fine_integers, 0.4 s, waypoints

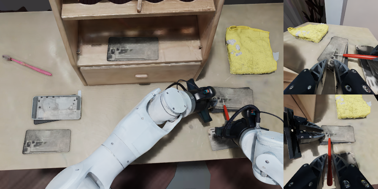R 365 -291 65, 48 2 -88, -4 -100 -5, 11. L 460 -260 30, 25 -76 -60, -95 -31 0, 19. Camera 234 8 835, 30 -3 -96, -4 -100 2
36457,-29149,6485,-30076,857,-7680,1069,45986,-25994,2955,19559,-14265,9800,1858

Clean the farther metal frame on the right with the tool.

36002,-33456,6340,-31163,1754,-7601,0,45913,-25784,2562,19669,-14297,9697,1850
